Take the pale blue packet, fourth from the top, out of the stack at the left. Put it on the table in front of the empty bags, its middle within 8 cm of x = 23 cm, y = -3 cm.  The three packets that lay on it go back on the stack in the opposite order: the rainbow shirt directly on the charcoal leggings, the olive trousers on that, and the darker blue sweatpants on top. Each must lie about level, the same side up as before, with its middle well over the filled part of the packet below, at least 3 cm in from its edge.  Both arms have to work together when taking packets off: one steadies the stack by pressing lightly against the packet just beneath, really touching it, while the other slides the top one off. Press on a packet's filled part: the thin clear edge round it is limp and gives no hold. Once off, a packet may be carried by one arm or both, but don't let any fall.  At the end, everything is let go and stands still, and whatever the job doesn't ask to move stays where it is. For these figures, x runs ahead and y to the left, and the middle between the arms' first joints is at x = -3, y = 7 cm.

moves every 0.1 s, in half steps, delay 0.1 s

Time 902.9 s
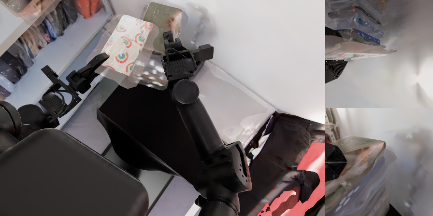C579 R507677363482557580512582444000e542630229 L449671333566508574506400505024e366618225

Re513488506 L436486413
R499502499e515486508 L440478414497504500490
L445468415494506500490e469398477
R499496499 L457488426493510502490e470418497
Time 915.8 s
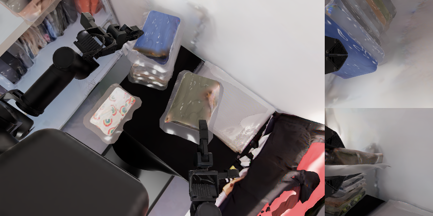C579 R542685271501513599495599487042e562617151 L480684371560558555542419540000e388643267

R509576368489512503490 L431488526507498495507
R508576369489512506490 L444506517512496489516
R508576369489512506490e471496463 L466514507519494482511e495502461
R508574369489512503490e469500466 L485526492520494481526e510512453
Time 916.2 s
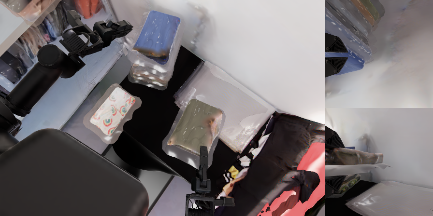C579 R546699247509518598491598483042e559615145 L469683375562550560537413534011e382640265

R509574368489514503490 L495528488521494476520
R508572369489512506490 L499526486523496475530
R506572371489512506490 L501530484521496476522
R508572372490512505490 L501528487520494478530
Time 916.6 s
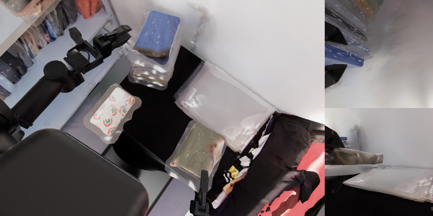C579 R549712221518523596487597479042e553616140 L468688372567529568521404520041e385642257

R506572371490512505490 L505526488521494476521
R505570384490512505490 L505516494517496481521
R505568396492510503490e443540497 L504510498512496487513
R499566432493506502490e441548511 L504496504510498492508
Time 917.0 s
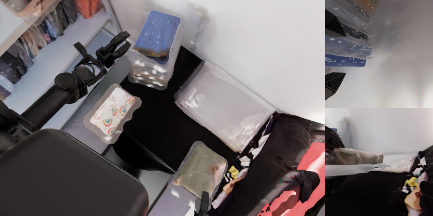C579 R551725198525528593482595476042e545622140 L468694369568511573507401508069e390644256

R503566455494504500490 L506492505
R499552486497502500514 L503486508
R501542501496500499500 L503486508
R498532509490498499520 L503486508e492496509
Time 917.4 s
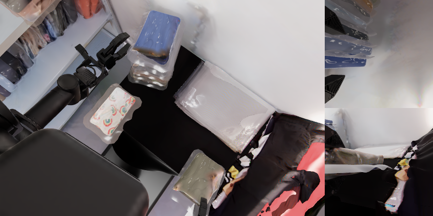C579 R552736191527531591481594473047e537630143 L468695369568508573506400506074e391645256

R498528509486498498513 L503486508e491496510
R495532509479498497521 L504490504
R493542505474496496516 L502492504
R488532489481498497516 L500494503
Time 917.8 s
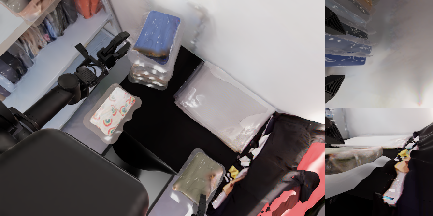C579 R552744193526542587484591461070e536631144 L468694369568507573505400505074e390645257

R486526474486498498509 L499496501
R479522457490500499505
R476518446
R475516445
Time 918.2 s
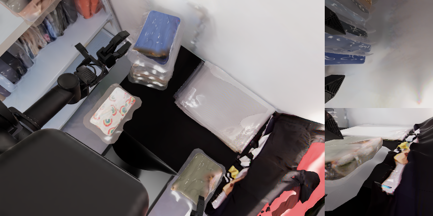C579 R550748188527547584486588455082e535632144 L468694370567506574505400504074e390645258

R479512449
R485508463
R489506476
R492504488
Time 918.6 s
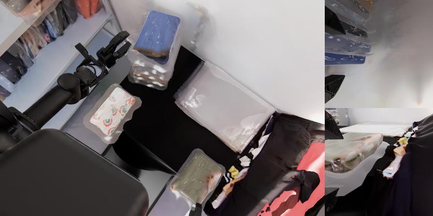C579 R548749181527548584486588454082e531634145 L468694370567507574505400505074e390644258

R492504490
R493504493
R493504493
R493504493
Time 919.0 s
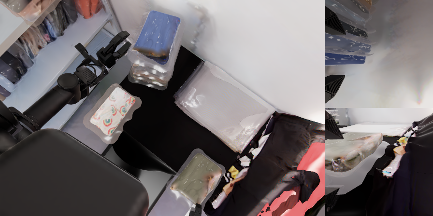C579 R548749181527548584486588454082e530634145 L468694370567507574505400505074e390644258

R493504493
R494502495
R497502497
hold
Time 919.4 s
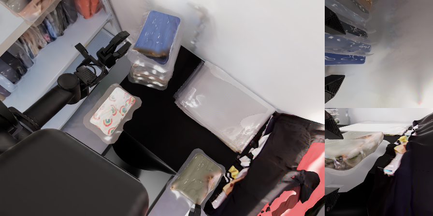C579 R547749180527548583486588454082e531634145 L468694370567507574505400505074e390644258

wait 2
R500482500
R499462499
R500424500
R496396504
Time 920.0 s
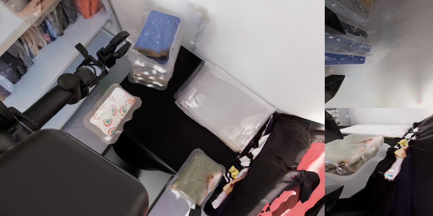C579 R547744180527549583486587453082e535628141 L468694370567507574505400505074e390644258

R491400537500496503496
R485420567500492503500
R488442608501490501490
R488460627499488501492e526478502
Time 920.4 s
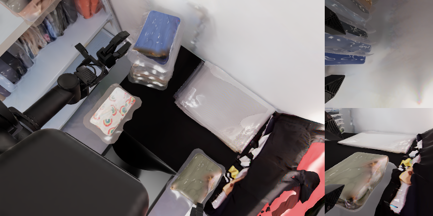C579 R545728189523550583487587452078e547613134 L468694370567507574505400505074e390644258

R492464641501488501488e516492506
R497464638501490499492
R494464640501490499488
R496462645503490500492
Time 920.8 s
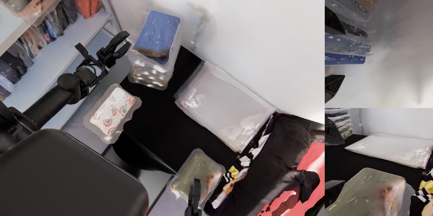C579 R542722215516552584491585448066e551612135 L468694370567507574505400505074e390644258

R493464645503490500488
R492464646503488500491
R489462646503488500488 Le492496506
R492462646504488498492e495542536 Le492496506
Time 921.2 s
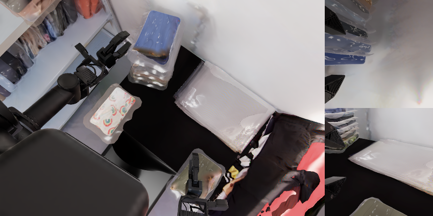C579 R540717243509554584495584446054e553616141 L468694370567506574505400505074e390644258

R490462648503488500488e489548542
R497462646503490500491
R499458647504490498488
R496460647503490497492
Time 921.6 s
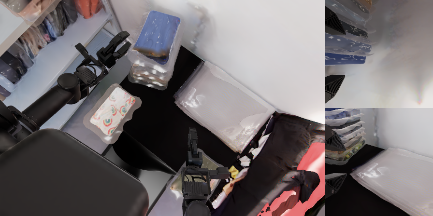C579 R537712270501555584499584445041e552626151 L468694370568507573505400504074e389644258

R493462648501488499488
R492462646503488500491
R497462646501490499488e489542598
R495462646501490499492e486538606
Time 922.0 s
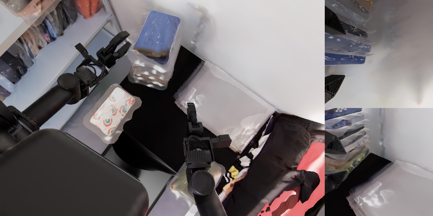C579 R534707297494556583504583444028e552635168 L468694370567507574505400505074e389644258

R497460646503490500488
R499460644501488499492
R496462645501488499489 L507500498
R495460646501488499492e481494634 L514500496
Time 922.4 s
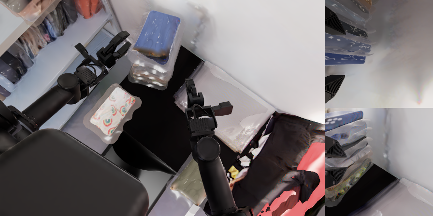C579 R532701325487557581508582444016e550639190 L468694370567507574505400505074e389644258

R492464641500490497492e477482636 L531502493
R493462639501492499495 L541500491
R479470610501492499492 L538498491
R466474585501494499495 L528498493
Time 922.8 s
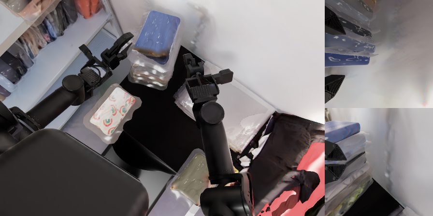C579 R529696351481557580513582444003e546636215 L473694368567507574505400504074e391645258

R461488549 L520500496
R464492524 L514500496
R483500507 L508498500
R493500502 L506500500e495498506
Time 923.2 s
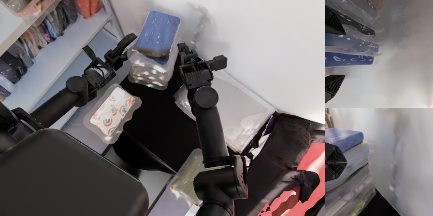C579 R522693360480557580514582445000e541633226 L476694367567507574505400504075e393646257

L504500498e495498506
L504498498
L504498498
L504498498
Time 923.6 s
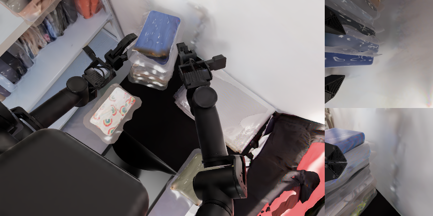C579 R522693360480557580514582445000e541633226 L476694367567507574505400505075e392646258

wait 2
R494500500
R489500501
R473498503
R462496506
R456496506e492496512
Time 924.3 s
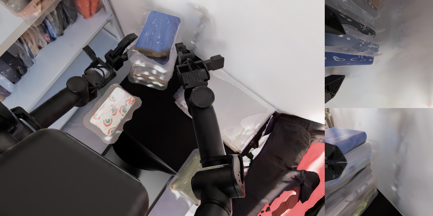C579 R519694361481557580514582444000e539633226 L477694367567507574505400505075e392646258

R458498505e495494512 L503500500
R458498505
R456496506
R463500505 L500500500e490496508
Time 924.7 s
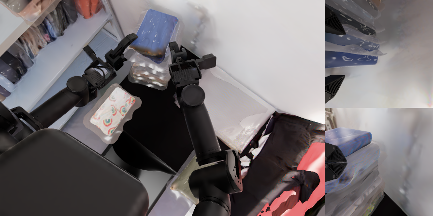C579 R512693362481557580514582445000e537633228 L477694367567507574505400505075e392645258

R473506503 L499500501e490496508
R490518499 L494498500499500501494
R500526497e506490511 L489498501500500500494
R504526496e509488511 L487494496500500500481
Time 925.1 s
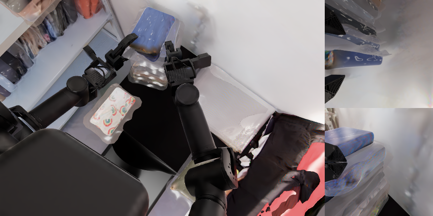C579 R508695362480557580513582445000e535633229 L477694367568507573505400505073e391645258

R511518499 L483496495499498501483
R511512499 L481494497500498500473
R507512498 L481496497500498500480
R506510497 L484496499500498500474
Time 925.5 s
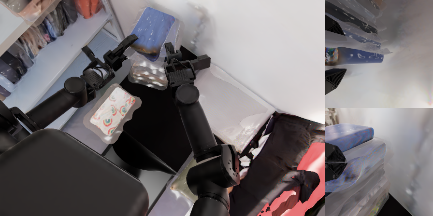C579 R509697363480556580514583446000e536632231 L476692365568507573505400505048e390644257

R505510494 L487496502499498501482
R505510494 L489500503499498501486
R505510494e510494504 L489502503500498500486
R505510494e510494504 L489504503500498500486
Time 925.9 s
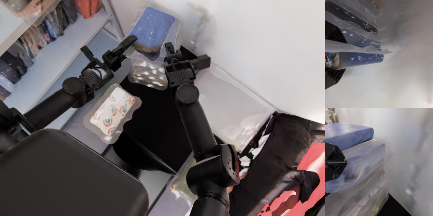C579 R509697363480556580513583446000e536631231 L475691365568507573504400505039e389644256

R504508496 L489504503
R504508496 L492504503
R504508496 L494504503
R504508496 L496504502
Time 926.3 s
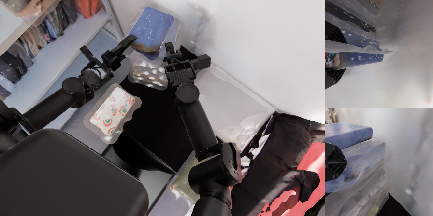C579 R509697363480556580514583446000e537630232 L475691365568507573504400505038e388644256

R505508494 L496504502
R505508494 L497504500
R504508496
R504508496
R504508496
R504508496
R504508496
R504508496
R504508496
R504508496
R504508496
R504508496 L494500492
R504506496 L486500482
R504506496 L470500462
R504506496 L459500444
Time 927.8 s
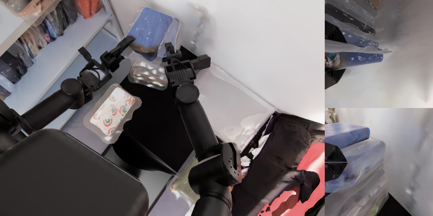C579 R509698363480556580514583446000e537630232 L472691363567507574504400505038e386643254

R504506496 L448498429
R504504496e512492505 L445496421
R503504497e512490505 L439492412
R503504497 L436490410
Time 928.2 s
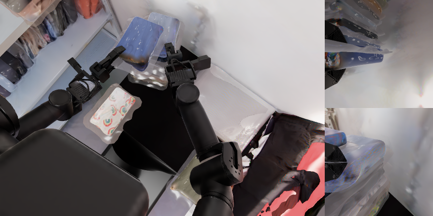C579 R509698362480556580513583445000e538630232 L461691350567507574505400505039e378637244

R503504497 L434488408e462450428
R503504497 L436486410e467446429
R501504499 L437484408
R501504499 L442482409
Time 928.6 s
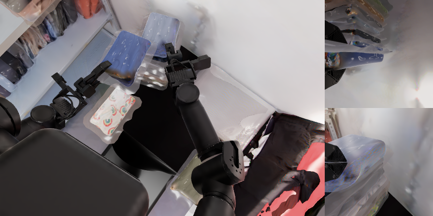C579 R509698362480557580514582445000e538629232 L447691333567508574506400505038e371627232

L464472403499504499490
R501502499 L484464399497508500490
R501494499e513490504 L506484398494510500490
R501484499e518490500 L520512397492512500490
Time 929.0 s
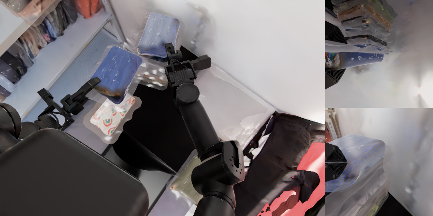C579 R509698362480557580513582445000e539629232 L440689313569511571508401508038e366616222

R507472498 L532548399491512498490
R508460500 L531574404493510499490
R531458498 L534586409493510499490e522538509
R552466493 L537582415491510498490e525544514
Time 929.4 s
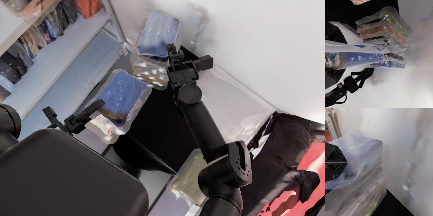C579 R512695360480559579514581443000e543628230 L443702292574518565512402514038e368615218

R569482487504500501514 L539584412493514499490
R563488487506500500508 L538584413494512497490
R536498492510502501520 L537584423494510497490
R510506498513504504514 L538582432494508497490
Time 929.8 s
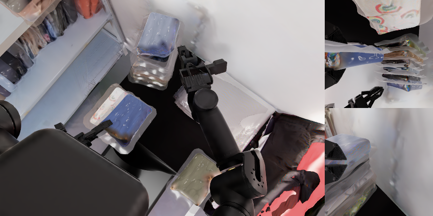C579 R524695356481557580514582445009e550627226 L447722273578524557516403519038e375624220

R487520496513504504529 L532570459497506497490
R483526498513506504522 L529562480e556560540
R474526498513506504533 L524548503501500496507e547552543
R477526498513506504524 L527538509
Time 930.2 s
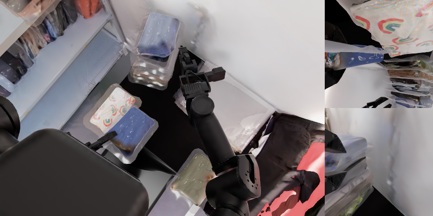C579 R525700355484550585510587451038e547631223 L448738263579528554518404522038e384634224

R477524498513504504533 L526522516501502499515
R479524500513504504523 L526516513499502504515
R482516502510504504522 L526510513497502516527
R485510502507502501512 L530512511494502524521
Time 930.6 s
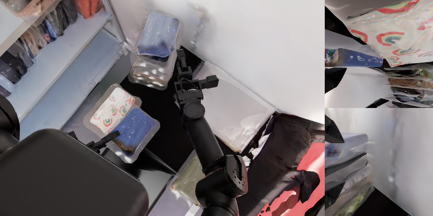C579 R522706354486543589507590457073e541634223 L451745264578533553524406523052e388638228

R489496506504500501507 L519504503494502522522e467478492
R492490506 L506502497494502519513e467480500
R492486509 L492502482498504509508
R492484509 L480498477
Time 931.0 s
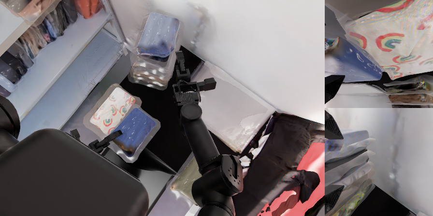C579 R521709353487543589507590458082e539635223 L451749264571549550541413528076e384635226

R493484510 L467502473
R493484510 L467500473
R493486507 L478498480
R496492504 L488496486
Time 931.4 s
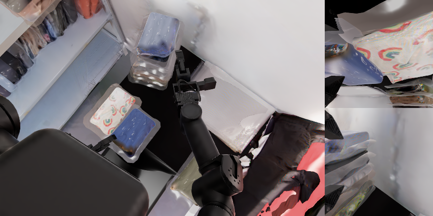C579 R521708354486542590506591459082e539635223 L443750258571549549541413527078e383634225

R497496503 L501494499e493500507
L509494502e493500510
L516492503
L515490508
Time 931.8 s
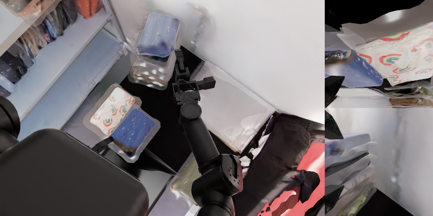C579 R520707354486541590506591459082e539635224 L441751256571550550542413528078e382634226

L512492508
L513492506
L512494505
L509496502
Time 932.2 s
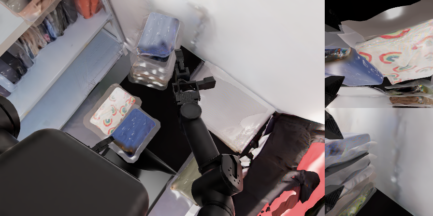C579 R520707354486541590506591459082e539635224 L442750257572549550541413527078e382634226

L504496501
hold
hold
hold
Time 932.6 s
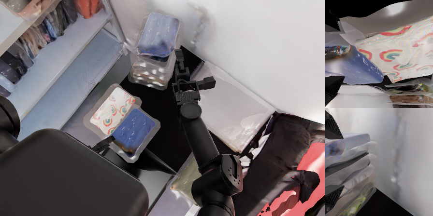C579 R520707354486541590506591459082e539635224 L443750257572548550540412527078e382634226

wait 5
L500482500
L500464500
L494428500
L492398506
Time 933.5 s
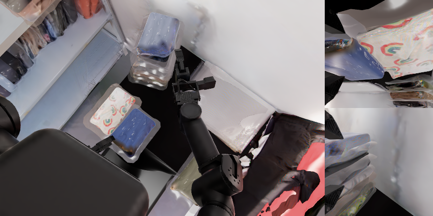C579 R520707354486541590506591459082e539635224 L443744257572548550540412527078e377630225

L493402534499498501494
L496424564497498503494
L505446607500496503487
L512460627500496503489
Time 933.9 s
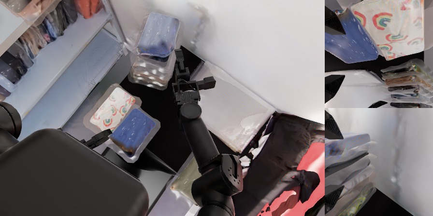C579 R520707354486541590506591459082e539635224 L444728267571550550540413529073e365618226

L517466639501496501484
L519468643501496501489e492508536
L520468645501496501484e499514534
L518466651503494503489
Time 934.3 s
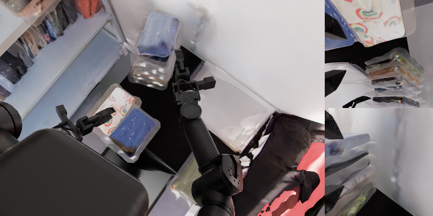C579 R520707354486541590506591459082e539635224 L447722292568553551541415533056e361617235

L519466649503496503484
Re507492507 L522464649503496500489
Re507492507 L523464648503496500484
L525464649503496503489e522536553
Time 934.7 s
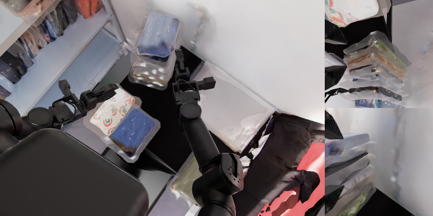C579 R520707354486541590506591459082e540634224 L450717319566554552541416535039e362622245

L526464650503494503484e530540554
R500502497 L527464652503492500489
R496502499 L534464647501494501484
R493500502 L537462650503494503489
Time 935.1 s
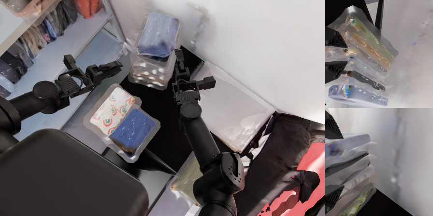C579 R520707354486541590506591459082e540634224 L455712345563556554542417538023e367628257

R478498507501496499500 L546460646504494501487
R461498510500494500500 L551462638501496501491e569538576
R462498512 L556466608501496501488e568536559
R469498510501498501500 L560466589504494498492
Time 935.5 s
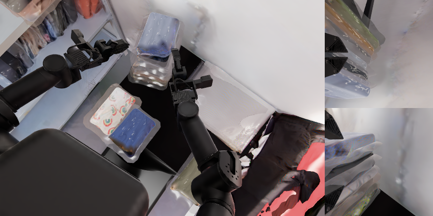C579 R515707355484541590507591459082e538634226 L463707371560558555543419540005e377635271

R481500507 L559482540
R486502504 L550490510
R490502502 L528500496
R492500500 L511498499
